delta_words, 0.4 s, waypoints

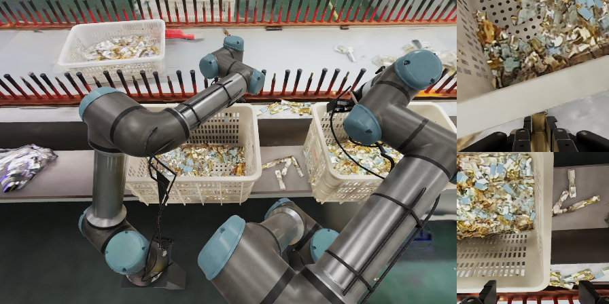R 365 556 521, 2 88 47, -100 1 3, 88. L 1 787 740, -6 98 -17, -96 0 29, 20. Camera 977, 0 83 56, 100 0 0

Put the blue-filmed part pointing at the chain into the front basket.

L left 8 up 19 away 10 tipaway 1 cw 3 close 20
